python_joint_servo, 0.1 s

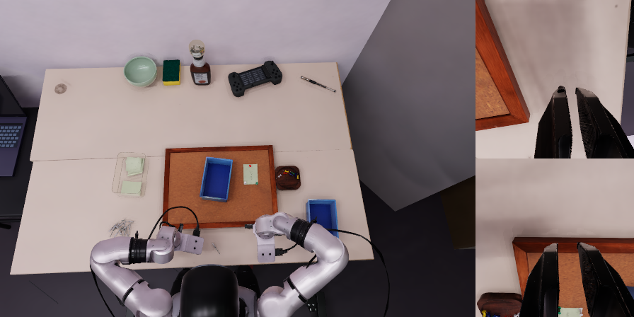R joints -111 -73 112 -26 -10 -31 58, 206 -135 87, 0 0 -100, -4 100 0, 16. L joints -75 64 -77 -49 -21 78 -54, 182 137 55, -2 1 -100, -98 17 2, 8. Camera 67 -46 1130, 35 -2 -94, -3 -100 1
right.servo_j([-1.944, -1.279, 1.949, -0.451, -0.166, -0.542, 1.005])
right.gripper.move(0.016)
left.servo_j([-1.308, 1.112, -1.337, -0.862, -0.366, 1.368, -0.950])
left.gripper.move(0.008)

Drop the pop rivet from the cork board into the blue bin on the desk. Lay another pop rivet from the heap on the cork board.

right.servo_j([-1.938, -1.165, 1.924, -0.482, -0.173, -0.475, 1.003])
left.servo_j([-1.265, 1.313, -1.300, -0.773, -0.487, 1.243, -0.871])
left.gripper.move(0.007)
